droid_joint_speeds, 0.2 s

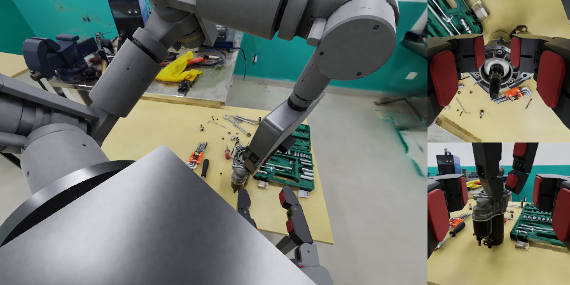R joints 103 -71 -11 105 -88 -51 -81, 380 114 207, 66 75 4, 75 -66 -1, 106. L joints -37 96 17 -74 -125 93 20, 468 198 183, 5 19 -98, -100 7 -4, 47. Torso joints 476. Base. Head 46 48. Camera 118 44 690, 47 48 -75, 71 -70 0

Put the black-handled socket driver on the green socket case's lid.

[0.00, 0.00, 0.00, 0.00, 0.00, 0.00, 0.00, 0.01, -0.14, 0.05, -0.09, 0.30, -0.09, 0.26, 0.18, 0.36, 0.000, 0.000, 0.000, 0.00, 0.00, 0.00]
